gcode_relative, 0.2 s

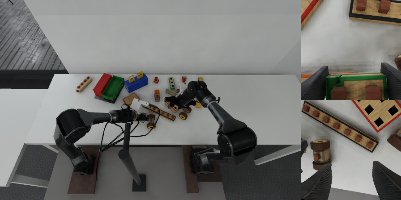R 255 -172 161, 15 27 -95, 2 -96 -27, 51. L 264 35 38, 45 -15 -88, -31 -95 0, 63. Camera -175 -37 889, 54 0 -84, 0 -100 0

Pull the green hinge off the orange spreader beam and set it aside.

T2 G91 G1 X-0.4 Y0.2 Z0.3 A-0.2 B0.0 C-0.1 S22.1
